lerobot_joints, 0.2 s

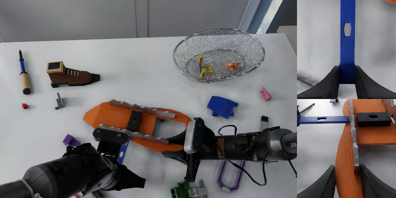R joints 10 123 -46 -77 -56 20, 334 -69 37, 24 84 -49, 96 -27 0, 32. L joints -47 104 -53 10 32 -41, 263 72 44, 24 -6 -97, -26 -96 -1, 22. Camera 83 -6 643, 56 -2 -83, -3 -100 0
{"right_j1.pos": 9.9, "right_j2.pos": 122.6, "right_j3.pos": -45.8, "right_j4.pos": -76.9, "right_j5.pos": -56.3, "right_j6.pos": 20.4, "right_grip.pos": 32, "left_j1.pos": -47.4, "left_j2.pos": 103.6, "left_j3.pos": -53.2, "left_j4.pos": 10.3, "left_j5.pos": 32.0, "left_j6.pos": -40.8, "left_grip.pos": 22}

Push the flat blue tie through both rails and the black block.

{"right_j1.pos": 9.5, "right_j2.pos": 122.8, "right_j3.pos": -46.6, "right_j4.pos": -77.7, "right_j5.pos": -56.2, "right_j6.pos": 21.4, "right_grip.pos": 0, "left_j1.pos": -47.8, "left_j2.pos": 102.9, "left_j3.pos": -52.6, "left_j4.pos": 10.7, "left_j5.pos": 30.9, "left_j6.pos": -41.2, "left_grip.pos": 0}
